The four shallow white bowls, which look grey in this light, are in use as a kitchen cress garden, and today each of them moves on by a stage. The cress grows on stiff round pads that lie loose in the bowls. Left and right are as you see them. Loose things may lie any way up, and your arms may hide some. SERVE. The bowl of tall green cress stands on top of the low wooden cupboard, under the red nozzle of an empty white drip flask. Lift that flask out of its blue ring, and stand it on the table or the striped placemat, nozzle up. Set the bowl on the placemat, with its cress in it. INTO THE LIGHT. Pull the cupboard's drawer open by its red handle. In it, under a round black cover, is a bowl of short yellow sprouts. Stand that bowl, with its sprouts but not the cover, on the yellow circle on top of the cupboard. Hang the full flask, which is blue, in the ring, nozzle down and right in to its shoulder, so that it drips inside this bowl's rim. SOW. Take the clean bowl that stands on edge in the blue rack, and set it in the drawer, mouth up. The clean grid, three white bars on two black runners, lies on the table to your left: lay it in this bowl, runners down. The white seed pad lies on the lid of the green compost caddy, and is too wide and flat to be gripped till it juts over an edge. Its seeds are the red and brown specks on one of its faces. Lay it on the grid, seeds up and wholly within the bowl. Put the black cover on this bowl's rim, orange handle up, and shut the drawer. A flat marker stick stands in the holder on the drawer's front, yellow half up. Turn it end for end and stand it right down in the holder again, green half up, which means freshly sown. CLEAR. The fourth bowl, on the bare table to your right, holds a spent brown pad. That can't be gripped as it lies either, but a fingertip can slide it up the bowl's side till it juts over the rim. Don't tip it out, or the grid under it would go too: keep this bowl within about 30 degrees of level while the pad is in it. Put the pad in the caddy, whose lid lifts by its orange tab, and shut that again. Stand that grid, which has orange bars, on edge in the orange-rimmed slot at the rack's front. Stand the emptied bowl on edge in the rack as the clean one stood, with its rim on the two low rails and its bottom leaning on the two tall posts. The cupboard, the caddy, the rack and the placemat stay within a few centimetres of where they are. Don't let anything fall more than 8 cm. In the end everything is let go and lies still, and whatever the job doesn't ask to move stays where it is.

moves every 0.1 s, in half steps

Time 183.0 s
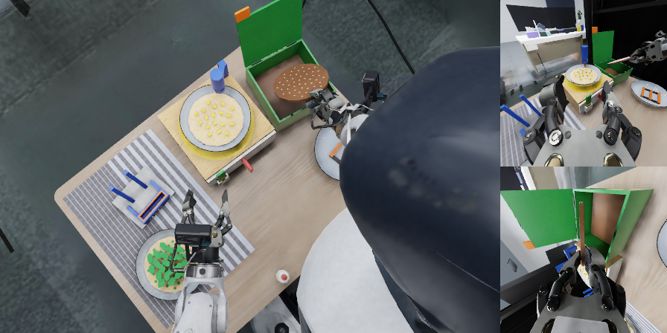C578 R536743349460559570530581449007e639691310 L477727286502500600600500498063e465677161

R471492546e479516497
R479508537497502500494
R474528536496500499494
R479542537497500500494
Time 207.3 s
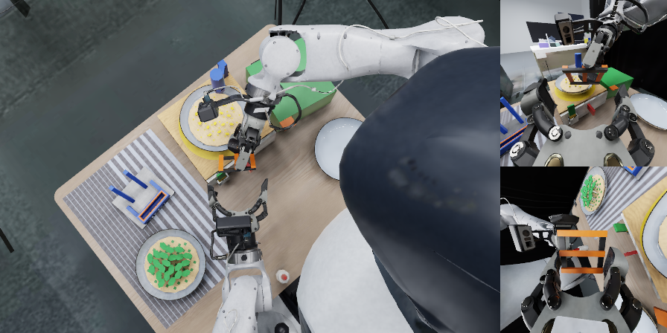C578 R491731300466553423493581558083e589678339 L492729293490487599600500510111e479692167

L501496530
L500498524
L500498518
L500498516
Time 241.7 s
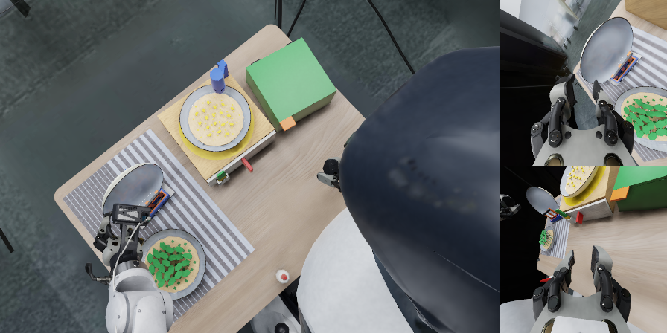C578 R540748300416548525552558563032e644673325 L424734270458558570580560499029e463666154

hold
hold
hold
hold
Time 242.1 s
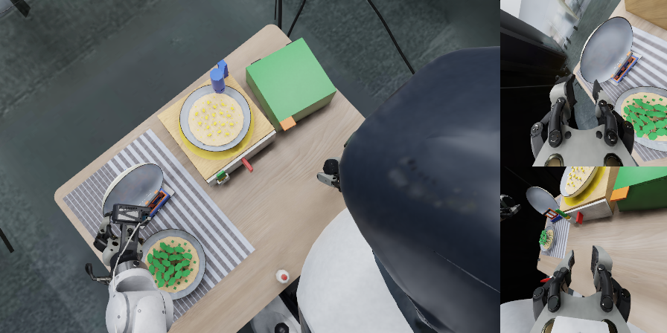C578 R540748300416548525552558563032e644673325 L424734270458558570580560499029e463666154

hold
hold
hold
hold
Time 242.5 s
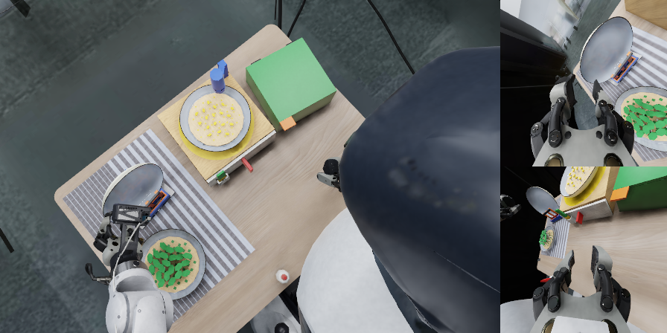C578 R540748300416548525552558563032e644673325 L424734270458558570580560499029e463666154

done
